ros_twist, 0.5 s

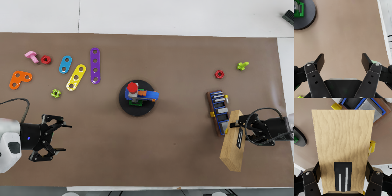R 417 -360 175, -13 55 -83, -67 -66 -34, 75. L 398 293 204, -13 -43 -90, -99 15 7, 79. Camera 459 9 765, 16 -2 -99, 0 -100 2

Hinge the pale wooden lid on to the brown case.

right_twist: {linear: {x: 0.094, y: -0.099, z: -0.064}, angular: {x: 0.62, y: -0.67, z: 0.71}}
right_gripper: {position: 0.035}
left_twist: {linear: {x: 0.000, y: 0.000, z: 0.000}, angular: {x: 0.00, y: 0.00, z: 0.00}}
left_gripper: {position: 0.079}
